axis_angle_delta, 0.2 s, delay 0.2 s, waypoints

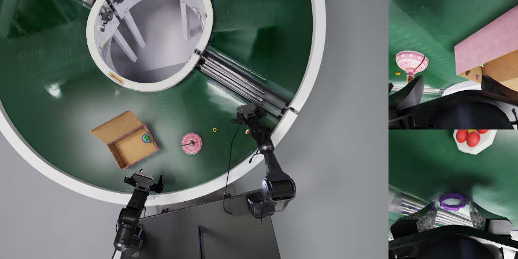R 455 -368 17, 54 -2 -84, 2 100 -1, 56. L 280 128 156, 58 -29 -76, 50 87 4, 80. Camera 380 -85 1189, 4 -2 -100, -26 -97 1

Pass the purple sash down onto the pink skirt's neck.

right position: -0.1 -0.3 0.0; rotation: 0.11 0.10 -0.99 1.2; gripper: 5.7
left position: 0.0 0.0 0.0; rotation: 0.20 0.46 -0.87 0.3; gripper: 8.0
